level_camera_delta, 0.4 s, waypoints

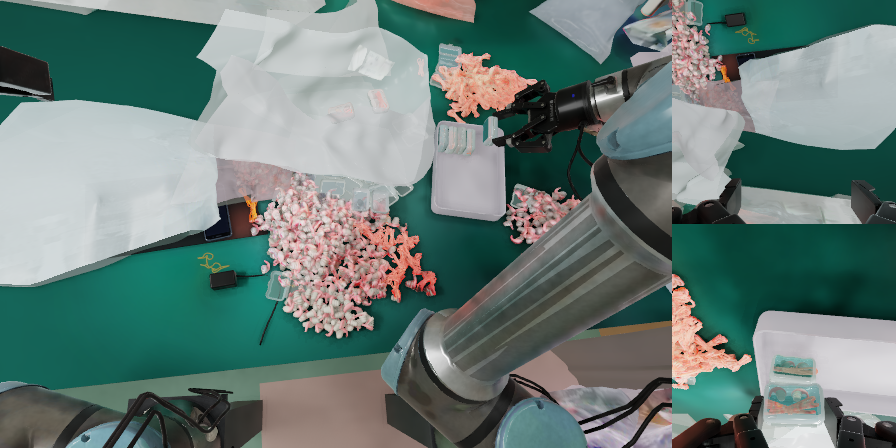R 350 684 474, -68 72 15, -12 10 -99, 54. L -316 339 267, -4 88 48, -100 -1 -6, 88. Camera 771, 3 93 36, 100 -4 0

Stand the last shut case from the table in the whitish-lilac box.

R500507505501500502460
